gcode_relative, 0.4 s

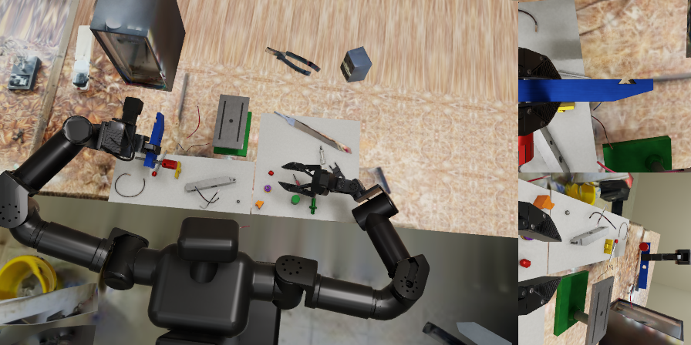R 357 -184 133, 17 91 -38, 98 -10 20, 47. L 380 262 160, 19 -16 -97, -9 -99 14, 26. Camera -20 -146 1445, 28 3 -96, 13 -99 0

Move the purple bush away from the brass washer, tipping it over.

T1 G91 G1 X-0.9 Y0.6 Z-8.5 A-0.7 B1.0 C3.7 S47.5
T2 G91 G1 X-11.4 Y14.4 Z-10.3 A1.3 B1.3 C-0.8 S0.0
